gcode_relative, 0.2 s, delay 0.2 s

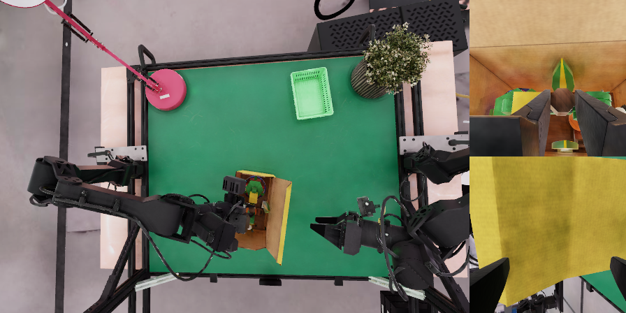R -139 -119 240, 14 94 -32, -3 -32 -95, 78. L -115 45 189, -4 -65 -76, -98 16 -8, 18. Camera 0 1 854, 4 12 -99, -2 -99 -12

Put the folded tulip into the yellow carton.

T1 G91 G1 X0.0 Y0.0 Z0.0 A0.0 B0.0 C0.0 S78.6
T2 G91 G1 X0.3 Y0.2 Z-3.6 A0.0 B0.0 C0.0 S0.0
